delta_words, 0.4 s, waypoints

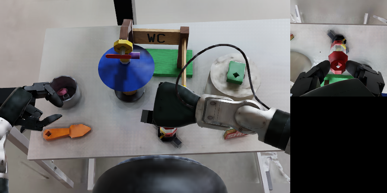R 31 653 285, -1 97 26, -100 0 -5, 28, tips -14 68 131, -15 104 129, -50 44 61. L -210 647 301, 96 27 1, -1 0 100, 19, tips 26 73 120, 29 98 125, 53 42 46. Camera 766, -3 89 46, 100 3 0

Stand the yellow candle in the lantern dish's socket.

R down 16 near 1 tipaway 0 close 28t500501500i500500500m500500500 L right 0 tipaway 0 open 6t500500500i500500500
